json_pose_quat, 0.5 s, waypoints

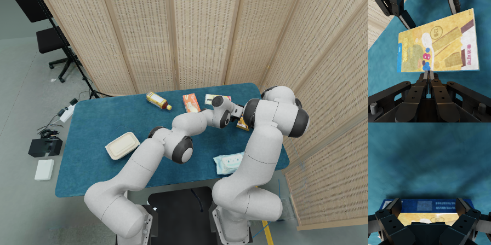R 543 -515 25, 24 42 -88, -88 48 -1, 85. L 592 -414 44, 22 -57 -79, -74 43 -51, 2. Camera -134 -22 1136, 54 -2 -84, -6 -100 -2
{"right": {"position": [0.543, -0.515, 0.025], "rotation": [0.218, -0.493, 0.833, 0.122], "gripper": 0.085}, "left": {"position": [0.592, -0.414, 0.044], "rotation": [0.033, 0.428, -0.845, 0.319], "gripper": 0.002}}

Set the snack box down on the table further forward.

{"right": {"position": [0.550, -0.487, 0.106], "rotation": [0.219, -0.492, 0.831, 0.138]}, "left": {"position": [0.568, -0.434, 0.122], "rotation": [0.054, 0.425, -0.845, 0.320], "gripper": 0.000}}
